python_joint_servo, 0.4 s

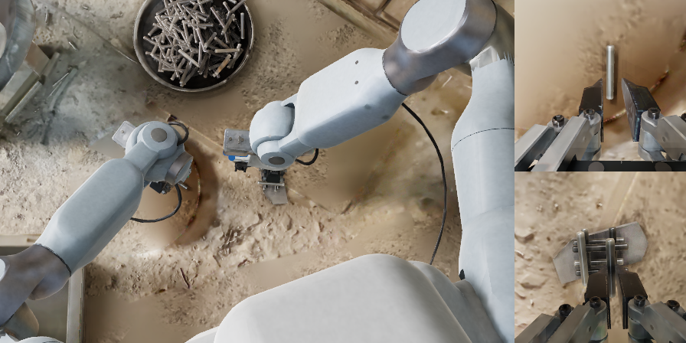R joints 11 71 -105 87 94 -38 16, 332 -85 58, -1 0 -100, 91 -42 -1, 8. L joints 23 -61 52 -76 -138 0 -63, 386 108 33, 1 0 -100, 58 -82 1, 16. Camera 106 32 1438, 17 -6 -98, -34 -94 0
right.servo_j([0.191, 1.246, -1.825, 1.519, 1.632, -0.667, 0.278])
right.gripper.move(0.008)
left.servo_j([0.403, -1.070, 0.907, -1.327, -2.409, -0.003, -1.106])
left.gripper.move(0.016)

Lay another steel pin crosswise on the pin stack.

right.servo_j([0.189, 1.282, -1.868, 1.486, 1.655, -0.621, 0.267])
right.gripper.move(0.000)
left.servo_j([0.416, -1.094, 0.916, -1.268, -2.400, 0.012, -1.070])
